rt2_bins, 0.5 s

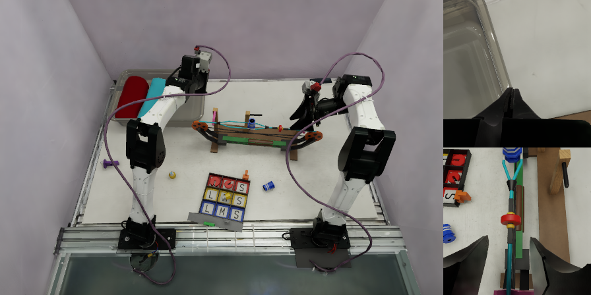R 363 -221 210, 8 92 -39, 99 -13 -10, 43. L 582 112 163, 76 -26 -59, -32 -95 0, 0. Camera -172 23 944, 51 2 -86, 0 -100 -2

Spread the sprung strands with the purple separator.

0 128 128 128 128 128 128 120 136 109 116 128 126 120 255
